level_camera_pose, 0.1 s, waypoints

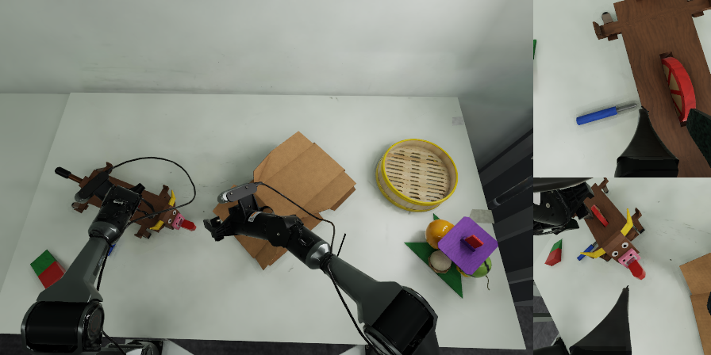R -126 783 258, -70 63 32, 69 48 54, 72. L -405 832 303, -42 87 25, 60 6 80, 40. Camera 943, -1 91 43, 100 2 0
R468696315430563532569548554072 L399708326458587525560506580040

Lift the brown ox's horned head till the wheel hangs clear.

R460701316429562533562535570072 L397710319468589532576503565040
